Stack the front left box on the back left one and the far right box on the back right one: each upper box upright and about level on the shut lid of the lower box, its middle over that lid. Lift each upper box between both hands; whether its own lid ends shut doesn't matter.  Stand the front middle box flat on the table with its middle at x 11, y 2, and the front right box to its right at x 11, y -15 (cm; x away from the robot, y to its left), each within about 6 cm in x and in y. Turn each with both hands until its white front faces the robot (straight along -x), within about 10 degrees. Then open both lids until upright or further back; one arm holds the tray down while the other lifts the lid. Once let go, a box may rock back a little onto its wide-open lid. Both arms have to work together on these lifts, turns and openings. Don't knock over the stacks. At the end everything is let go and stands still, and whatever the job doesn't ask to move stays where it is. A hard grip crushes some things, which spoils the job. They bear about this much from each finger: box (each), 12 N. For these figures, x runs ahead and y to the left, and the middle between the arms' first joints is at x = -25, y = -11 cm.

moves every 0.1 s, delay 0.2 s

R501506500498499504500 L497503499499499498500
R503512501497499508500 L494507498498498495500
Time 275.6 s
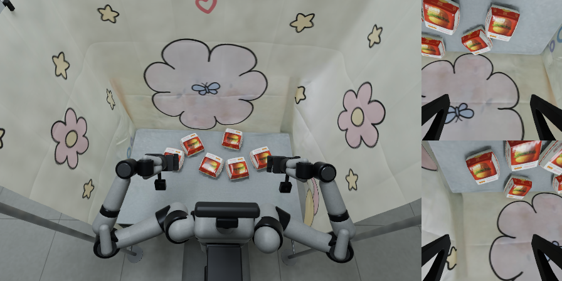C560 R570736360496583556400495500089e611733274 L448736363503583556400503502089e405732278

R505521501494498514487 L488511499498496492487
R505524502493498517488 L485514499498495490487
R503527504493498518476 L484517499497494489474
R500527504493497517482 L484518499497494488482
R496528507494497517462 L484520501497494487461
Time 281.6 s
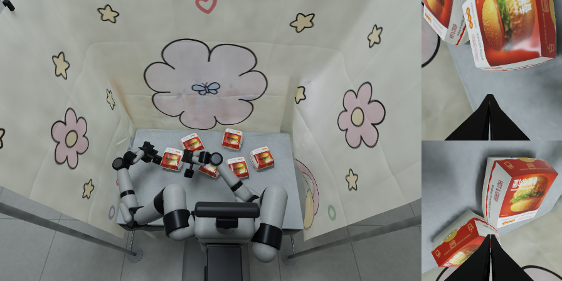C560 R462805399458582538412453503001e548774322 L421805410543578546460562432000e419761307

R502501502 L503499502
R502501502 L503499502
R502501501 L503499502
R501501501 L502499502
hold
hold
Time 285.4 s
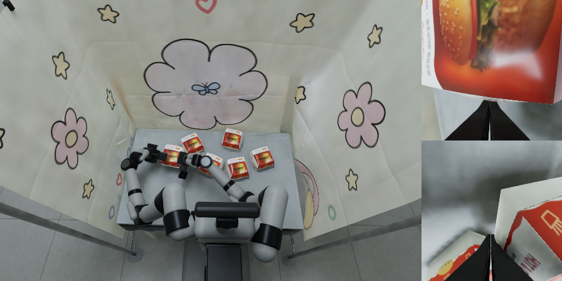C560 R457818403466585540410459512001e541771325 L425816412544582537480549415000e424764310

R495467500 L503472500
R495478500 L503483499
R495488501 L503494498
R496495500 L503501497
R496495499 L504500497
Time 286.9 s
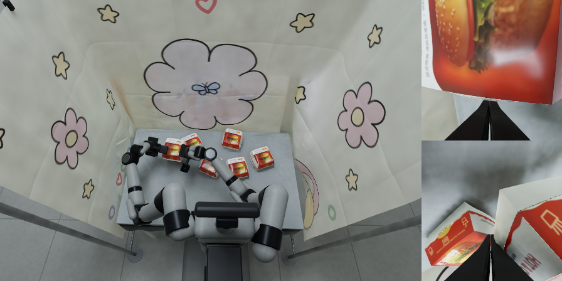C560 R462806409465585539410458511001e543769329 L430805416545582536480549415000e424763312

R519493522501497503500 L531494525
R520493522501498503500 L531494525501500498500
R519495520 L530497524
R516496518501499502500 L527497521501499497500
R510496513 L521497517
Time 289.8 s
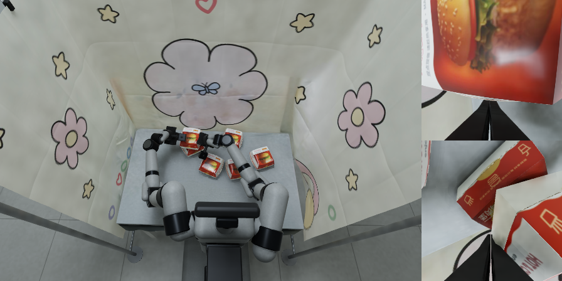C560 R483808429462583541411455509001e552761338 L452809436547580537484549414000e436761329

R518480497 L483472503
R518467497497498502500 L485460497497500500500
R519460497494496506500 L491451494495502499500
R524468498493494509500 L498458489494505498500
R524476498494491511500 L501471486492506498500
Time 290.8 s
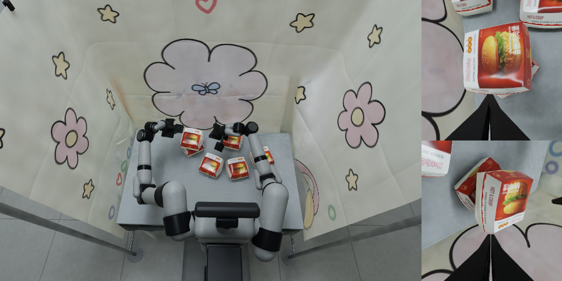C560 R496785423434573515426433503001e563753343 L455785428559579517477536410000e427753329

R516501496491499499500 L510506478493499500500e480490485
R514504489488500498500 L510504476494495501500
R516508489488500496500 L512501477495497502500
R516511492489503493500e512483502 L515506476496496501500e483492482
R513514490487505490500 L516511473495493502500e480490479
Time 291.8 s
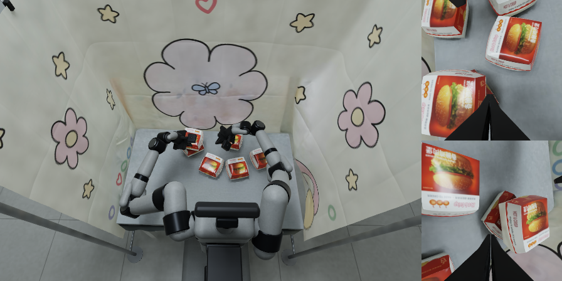C560 R504789413437576487424443532001e572738347 L473786406557582508485520403000e415751316

R508514498492511489500 L510514480498492503500
R506511497494507492500 L510510483499495502500
R507511500495508493500 L508515483498494502500
R509515503493512491500 L508517481499492502500
R508511500495508493500e504506496 L509512483499496501500
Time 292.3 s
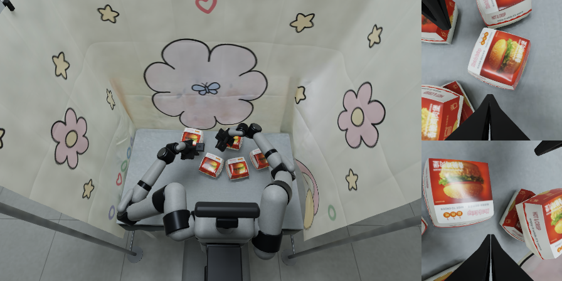C560 R505795412445582485424457548001e574738346 L480792397555583511494517402000e414752309

R506509502496508495500e502507496 L505515485498496501500
R506511506496511494500 L503513488500494502500e496497493
R508514505496510493500 L507514484499496501500e496497493
R505509501498505496500 L501510490499497501500
R504507503499505497500 L500507494
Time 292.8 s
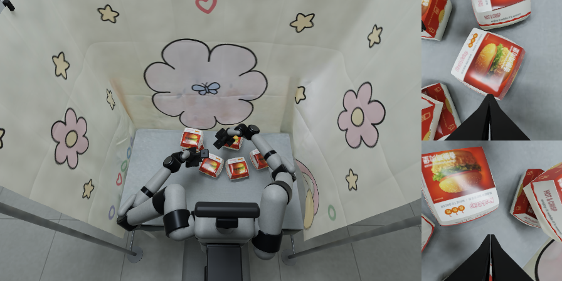C560 R506799414451586488430469565001e575739345 L486799389554583515502516401000e414754305

R504508504499506497500 L501507493499498501500
R504508505499505498500 L501508492
R503506503500504498500 L499506495500498501500e495493500
R503505504500504498500 L499505496e494491501
R504505503499504498500 L498505495499498501500
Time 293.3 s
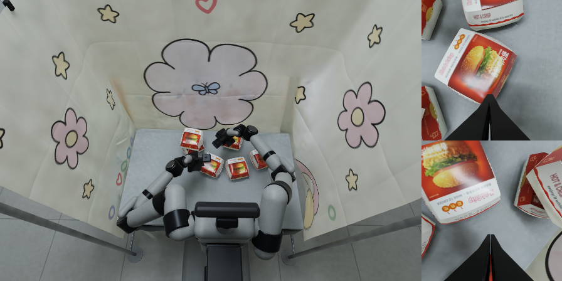C560 R507802416454588491435473572001e575740345 L488803385554583515505515401000e413755303

R504506502499504498500 L497503498
R504506502499503499500 L499504496
R504506502499503499500 L500504495499498501500
R504504502 L499504496e495492502
R504503501 L498501499e495491503
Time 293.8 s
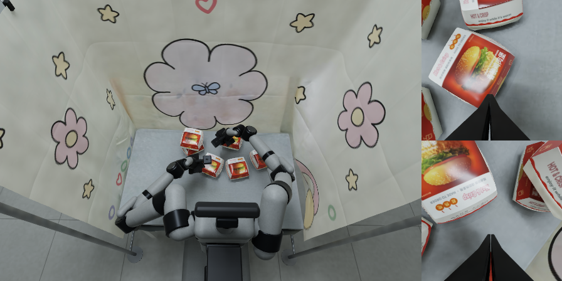C560 R507803418455589493439475575001e574740345 L489805384554583516507515401000e413754303

R505503500 L494499502
R505503500 L494499502
R505503500 L495500501
R504503500 L495501501
R503502500 L496500501
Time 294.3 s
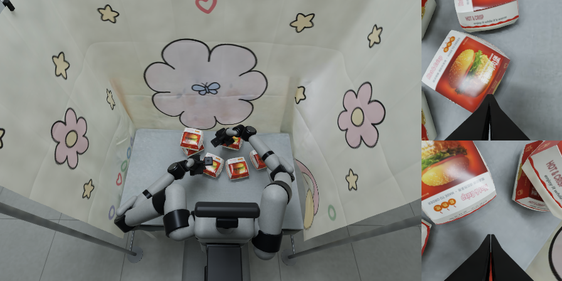C560 R507803418455589493440475576001e574740345 L490805382554583516507514401000e412752303

R503501500 L497499501
R502501500 L498500501
hold
hold
hold
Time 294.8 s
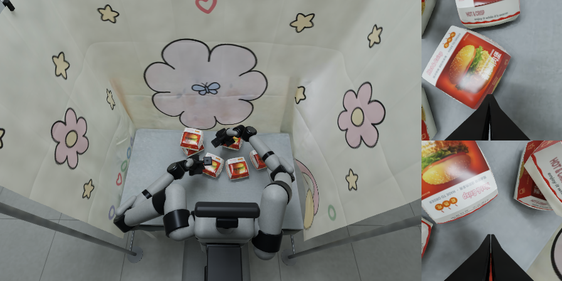C560 R508804418455589493440476576001e574741345 L489805382553583516508514401000e412752303

R500511499 L500511499
R500523497 L500522498
R502534493499501500500 L500533496500497500500
R503535492499502500500 L503537492499495499500
R503527494 L504530492500496499500e506509495
R505523493499502501500 L503526494500495500500e505507496
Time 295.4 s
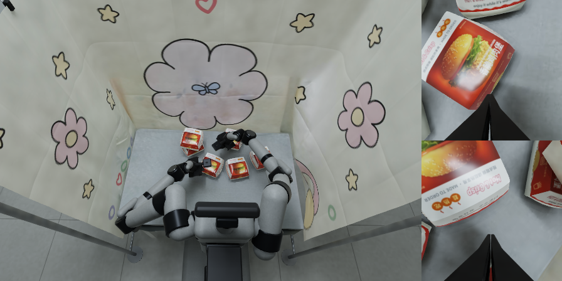C560 R510814417456590493441477578001e572743344 L488813383552584518511515402000e413754302

R507522493498503502500 L501525496500494500500
R505514496 L501517498500496500500
R501509495e499509495 L504512497
R496504496e500508495 L505508503
R494501494 L505506507
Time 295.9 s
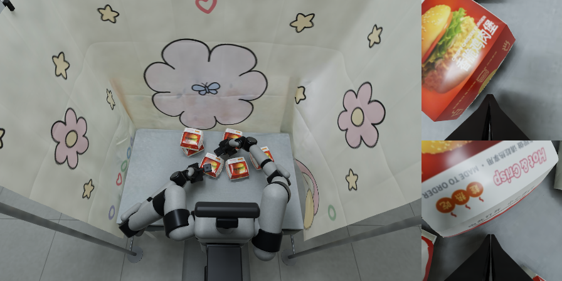C560 R513826414456589493445479581001e572748342 L488824381550583522519515403000e416758299

R495501491 L506502508
R496499492 L507499506
R498500494 L505500503e501498508
R497500494 L505501501e500497508
R495500493 L504500503
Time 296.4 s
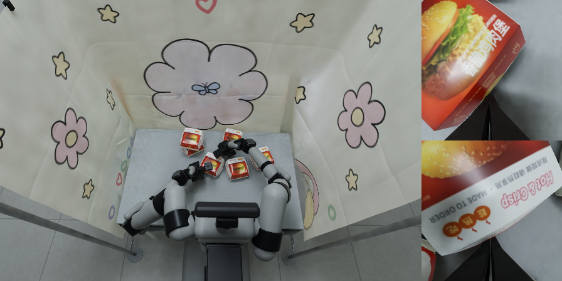C560 R511826412455589494445478580001e573750340 L489826384550584524520515403000e418760301

R494500494 L503500503
R494501494 L504500501
R493500495 L504499500
R493499495 L504498500
R493496495 L504495500
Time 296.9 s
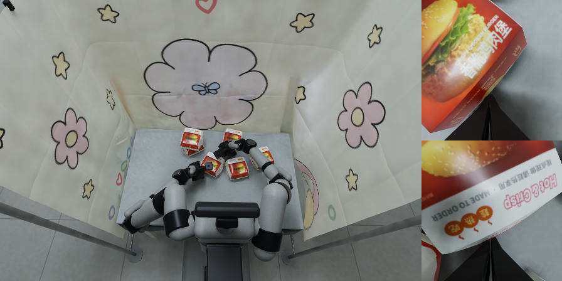C560 R512826411456590494445478581001e574750339 L489826384549584522519515403000e418759303

R493493495 L504493500
R493491495 L503490500
R494490496 L505486501
R495488496 L505485501
R496487496 L505485501e495491506
R495492495 L504489501e496492506
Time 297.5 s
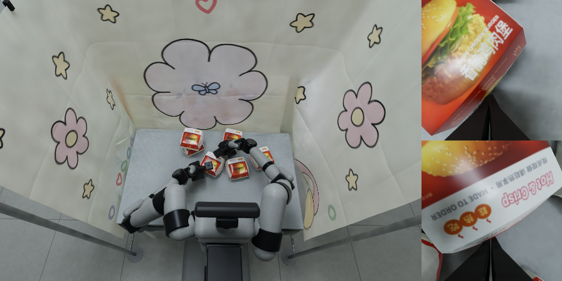C560 R512823411455589495446477581001e576749339 L489824384549584522520514403000e417758303

R495497495 L503492502
R496500494 L505496500
R496500495 L506497500
R496500495 L506497500
R495499496 L505496500
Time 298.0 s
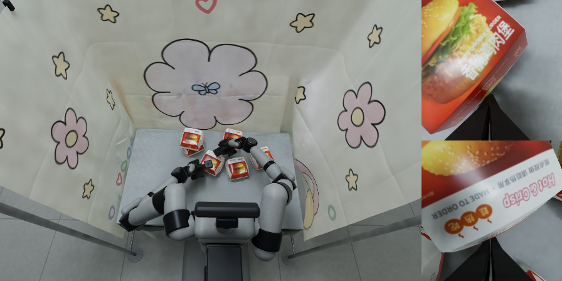C560 R512820411455589495446477581001e577748339 L489822385549585522520514403000e416756305

R496499497 L504496501
R496499497 L504497501
R496500495499500500500 L501497503501504500500
R497500493498502499500 L497497505501507500500
R496500488495504499500 L491497508501512501500
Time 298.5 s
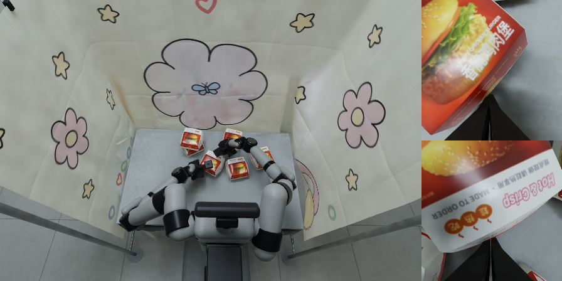C560 R512820411456589495446478581001e577748338 L489822384549585522519514403000e416756305

R495501485494505499500 L487498509500516502500
R493502481493507500500 L483496513501517503500
R493503478493508501500 L481495515502518503500
R492503475493507502500 L483495514503518503500
R489503473493507503500 L485495512503518503500
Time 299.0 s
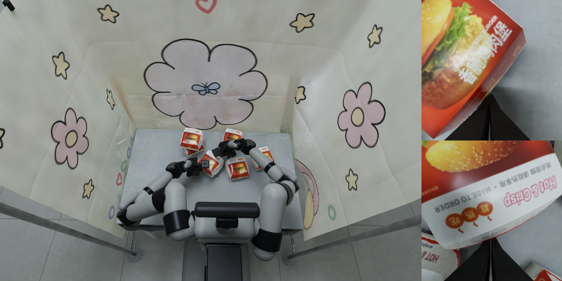C560 R512820407457590493456486588001e580748336 L484822386551585509496513401000e414751309

R487502474495509505500 L489496510502519502500
R486500475496509505500 L491496509501519502500
R485500474497509505500 L493496508501518501500
R484499474498509506500e508514480 L495496507502518501500
R482499472499509506500e507516478 L496497505502519501500
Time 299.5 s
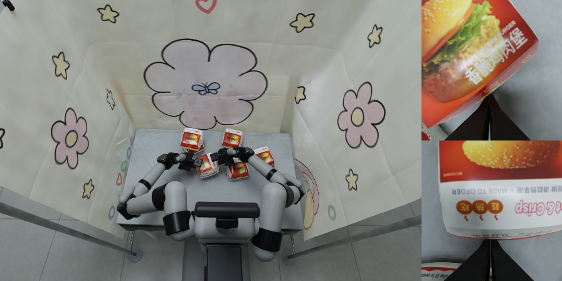C560 R508821395453588492471494596001e585751330 L475822391547588495464514408000e414748316

R481499472500510506500 L498497504501519501500
R479498474502510505500 L500497503501519501500
R478497474502509505500 L501497502501519501500
R478497477503508504500 L503499499501518501500
R480496482504508503500 L505500498500516502500
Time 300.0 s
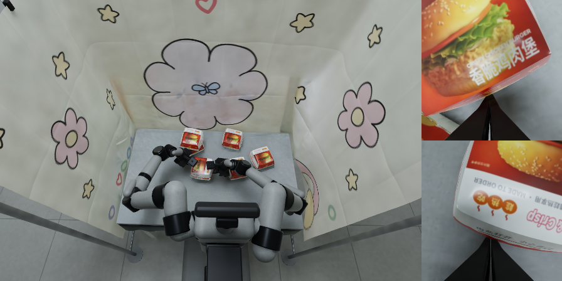C560 R500821381446584499489494599001e588757320 L469820395540590485437515424000e419747323

R481495487505507502500 L505501495500515502500
R482495490506507502500 L504502494500514502500
R483495494506507502500 L502505493499514503500
R483495495505506501500 L502507491499513503500e508492514
R483495497505506501500 L502506491499513503500e507489513
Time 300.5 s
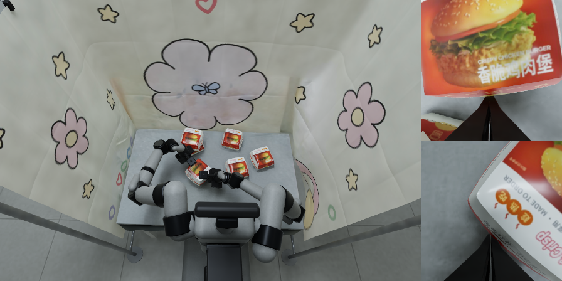C560 R490822368443582507500492600001e586763313 L470818396534592479420517442000e423746330

R482493500507506501500 L502503494500513503500
R482493501507505501500 L502503494501513503500
R482495500506505501500 L503505491500514503500
R481497501506505501500 L501507489500514504500e508493510
R482498503507505500500 L500507490501514505500e507490510
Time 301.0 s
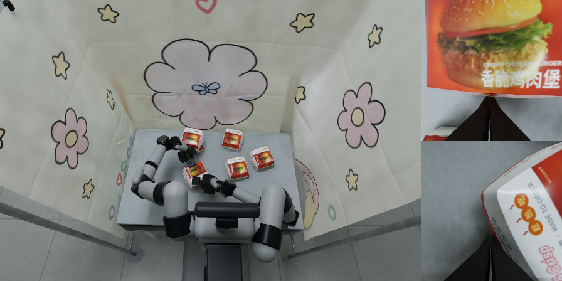C560 R481821361442580514507488599001e580768310 L472817395527593475409515461000e427743335

R491498509506504499500 L501504494501509503500
R493501512506504500500e489507495 L500507495500507502500
R494505511506504499500e488508494 L499511493500508502500
R494506511506504499500 L501512492500508502500
R494502511505503500500 L501511493500506502500e506500504
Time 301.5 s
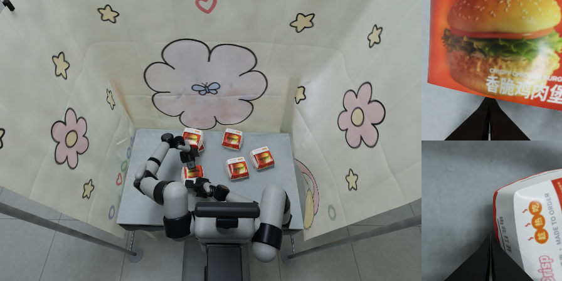C560 R472821358441579520511484598001e574772308 L473818393517595474403512478000e429740339

R497500513505503500500 L499510493499504501500e504497504
R500501512505502500500 L496510493498503502500
R503503513505502499500 L496511494
R504506513504502499500 L497512494
R504506513504502499500 L498513494
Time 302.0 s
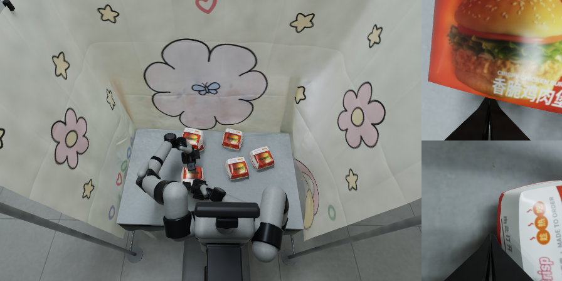C560 R469823358441578522513482598001e570775305 L474820392515595474402511485000e432740340

R504505513504503499500 L497513494499501501500
R505503514504503499500 L497511494
R505501515504502499500 L496509494
R506500515504502499500 L497507495
R506500515504502499500 L497506495
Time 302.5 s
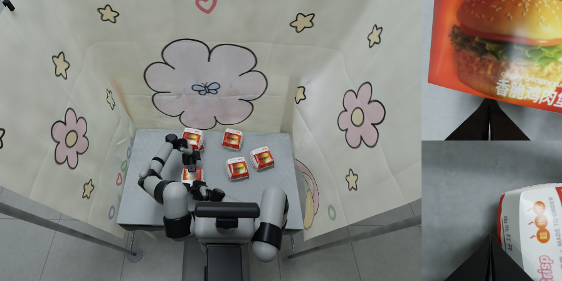C560 R468826357441578522513482598001e570775305 L474823392514595474401511487000e433742340

R506500514504502499500 L496506494
R507500514504503498500 L496506494
R506500513504502498500 L496506495
R505499512504502499500 L497506494
R505499512503502499500 L495507494
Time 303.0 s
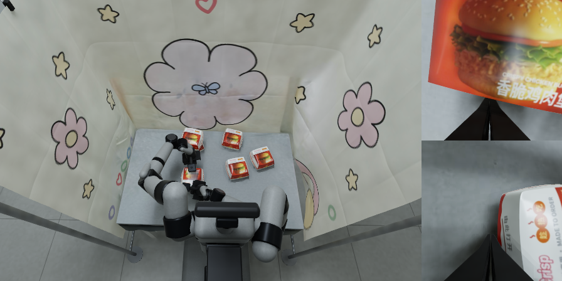C560 R468826358441577523513481597001e570775305 L474823392514596474402511487000e434742341

R505499512503502499500 L495507494
R505499512503502499500 L496507494
R505499511503502499500 L496506494
R505499511503502499500 L496506494
R505498508503502499500 L496506497
R504498504503502499500 L496506501
R504496498503502499500 L497502505
R503492491 L498497509
R501482488 L498484511
R500475486 L496473512
R506466496497496499500 L495463508501494498500
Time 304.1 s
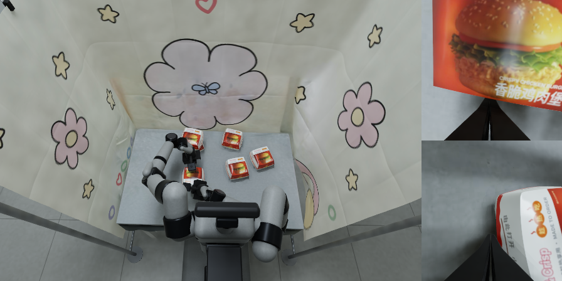C560 R469823358442577528516477596001e571775305 L474823394515595472402512486000e436741343

R514462505496494498500 L490462502501488496500
R522470513496492498500 L485472497500484494500
R525481514494492499500 L487483496500483493500
R529491516494492498500 L491491494500483492500
R526490515494491498500 L494496490500483491500
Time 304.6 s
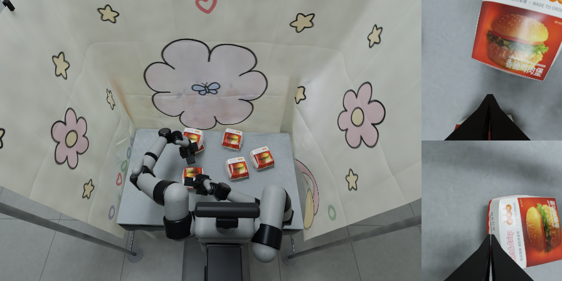C560 R475807360441579520508481598001e577768312 L474806397528593477407521471000e426732339

R525491515494491498500 L495497490499483491500
R527492517495491498500 L496498490499483491500
R527494515495491498500 L500499491498483491500
R527497516495492497500 L502500490498483491500
R528500517495493496500 L506501491498483491500
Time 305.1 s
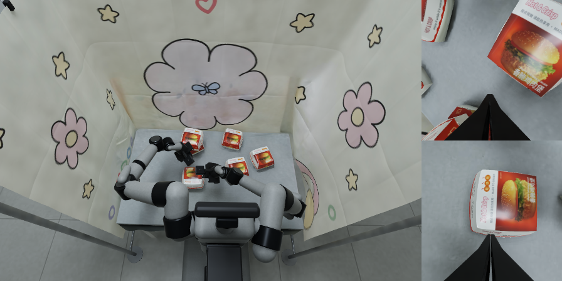C560 R488801369442581505493489599001e588758318 L474802394549587490424536446000e415728328

R528501518495493496500e512478511 L509501491497483491500
R528502519495493496500e509479511 L514502491497482492500
R529502521496493495500 L518503491497482493500e492502484
R528503521497494495500 L524504490496483493500e495507486
R526505520497495495500 L527506491495482493500
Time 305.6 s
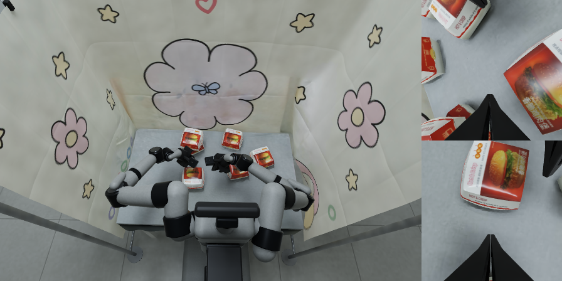C560 R501800379446584493481496598001e593749323 L480802391563577505451545425000e409726321

R525507519498496494500 L531505492495483494500
R523507519499496494500 L534505491495484495500
R514503513499496496500 L526504493496489496500
R514504513499497495500 L530502493497490496500
R515505513499497494500 L532503495496488497500
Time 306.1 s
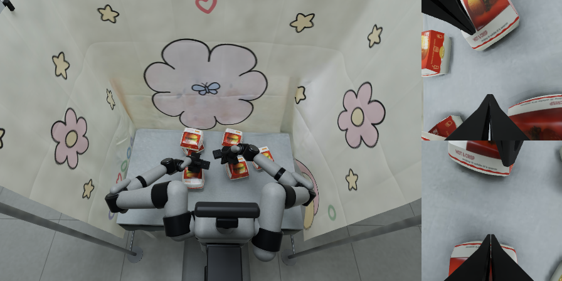C560 R514803390455589487473501596001e594744328 L494804388567571520480543412000e409731317

R516506513499498495500 L535503491496490496500e510527499
R515505513499497495500 L535502491496489496500e512530498
R516505514498497494500 L535504492496487496500
R514504513498498495500 L533501494497489496500
R513502513499498495500 L535501489495489496500
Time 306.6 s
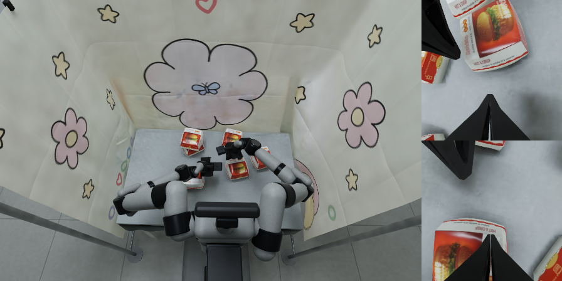C560 R521806397464592485470504595001e591742331 L508806385565570530502537407000e413741317

R515503513498497494500 L535501489495487496500
R513502511498497494500 L534499489495490496500
R512500511498497495500e493485512 L531499488495490496500
R511499509497497495500e492483513 L526498490495489496500
R511499509497497495500 L526498487495491495500
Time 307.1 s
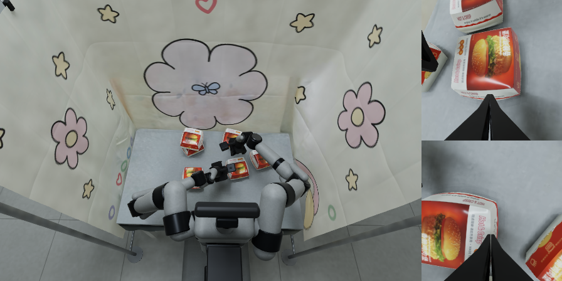C560 R529807404474595483467508594001e588739336 L524807381561569539523531408000e423755317

R506499505498497497500 L519499489496494497500
R505500502498498498500 L514499491496495498500
R507500501497498497500e495488507 L512497492496495498500
R508500502497498497500e495485508 L511497491497495498500
R504497502498498498500 L510498492498496498500
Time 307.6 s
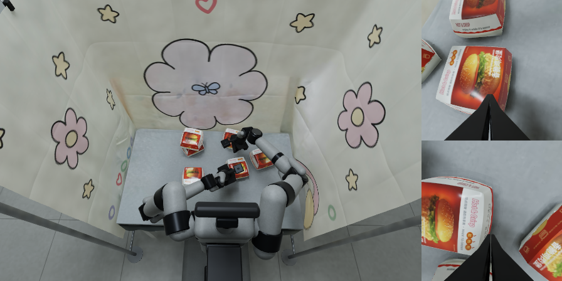C560 R533807409480596479464513593001e585735340 L532806377558569543537524410000e432764315

R501498502 L508500493497497498500e507504500
R502501499498498499500 L507500494497497498500e506503500
R504502498497498499500e495490505 L505500495498497499500
R505501499497499498500e495487506 L505500496498497500500
R503498502 L506501494498498500500
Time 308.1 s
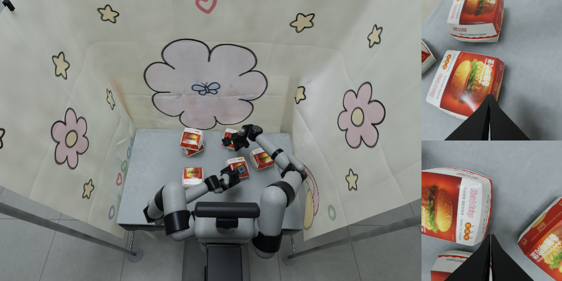C560 R535806410483596477463515591001e583731343 L536805374558568545545520413000e436768314

R500498501 L505500495
R500501497 L502502496
R501503496 L500502498
R500503497 L500502498
R500503497 L500502498
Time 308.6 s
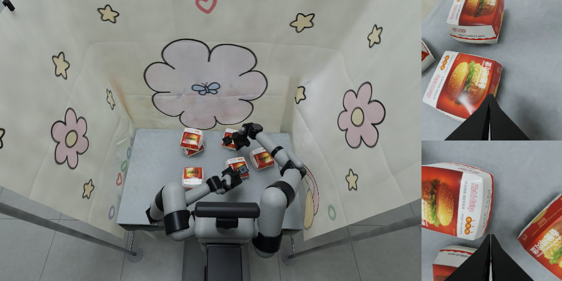C560 R536805411485596476463517591001e582728344 L537804373557568546547519414000e438769313

R501503497 L500502498
R500502497
R500501498
R500501499
hold
hold
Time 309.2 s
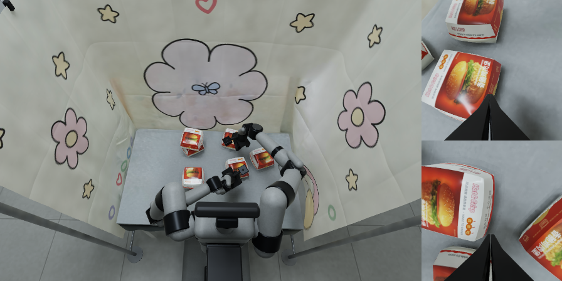C560 R536805411485596476462517591001e581728344 L537805373557569545547519414000e438770313

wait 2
R500511498500499500500 L500511501
R501522496 L500523502
R501533496500498498500 L500534500498499500500
R500538498500497498500 L500536500
R497530500500497499500 L502528500499500500500
R495524502500497499500 L501524500498499501500e510509490
R497523507501496498500 L503523500e512511489
